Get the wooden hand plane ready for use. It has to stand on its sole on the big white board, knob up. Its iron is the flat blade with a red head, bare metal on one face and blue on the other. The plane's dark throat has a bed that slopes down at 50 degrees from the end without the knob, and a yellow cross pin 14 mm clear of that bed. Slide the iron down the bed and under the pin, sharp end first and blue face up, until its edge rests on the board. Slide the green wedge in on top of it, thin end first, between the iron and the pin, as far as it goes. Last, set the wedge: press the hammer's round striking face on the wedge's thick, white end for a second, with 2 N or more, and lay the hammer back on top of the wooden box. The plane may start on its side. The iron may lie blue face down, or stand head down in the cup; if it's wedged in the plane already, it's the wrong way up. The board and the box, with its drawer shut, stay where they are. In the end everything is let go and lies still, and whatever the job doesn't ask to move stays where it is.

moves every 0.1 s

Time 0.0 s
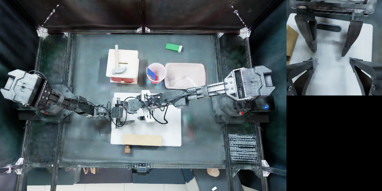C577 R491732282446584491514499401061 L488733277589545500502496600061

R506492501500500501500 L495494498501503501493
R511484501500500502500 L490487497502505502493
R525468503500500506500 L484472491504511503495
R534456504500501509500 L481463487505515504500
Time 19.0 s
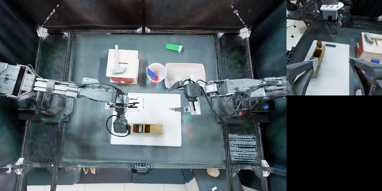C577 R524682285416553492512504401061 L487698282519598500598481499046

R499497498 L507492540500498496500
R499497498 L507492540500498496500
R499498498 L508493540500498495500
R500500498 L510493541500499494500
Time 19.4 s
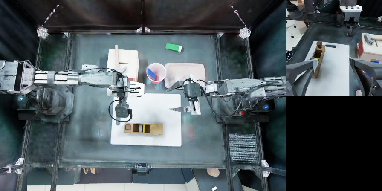C577 R524681285416553492512504401061 L489697296523597501597477499046

L510493540500499494500
L511496540499498494500
L513498541499498494500
L514501540500498494500
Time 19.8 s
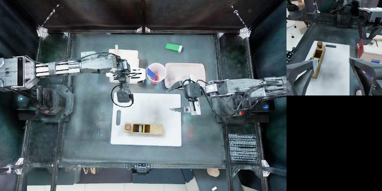C577 R524681285416553492512504401061 L492696311529596501596471500046

L515505535500498494500
L514509528500498494500
L513509522499499495500
L511508518499499496500
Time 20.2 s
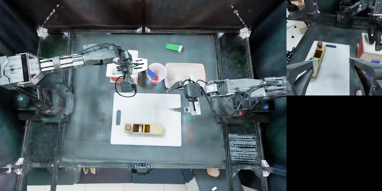C577 R524681285416553492512504401061 L497698320535594502594465501046

L508509515499499497500
L506506510
L505505507
L505507505500499499500
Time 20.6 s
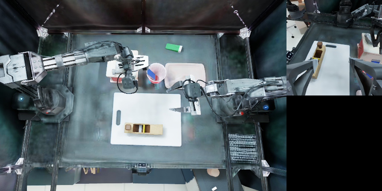C577 R524681285416553492512504401061 L498700324537593502593463501046

L506507505500499498500
L505508506
L503510506499499498500
L502509505
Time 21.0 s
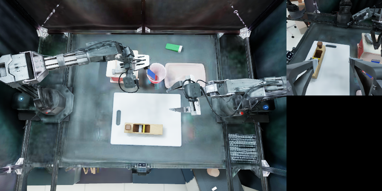C577 R524681285416553492512504401061 L500701325540592503592460501046

L502506503
L500505501
L500504499
L500504500
L499504500
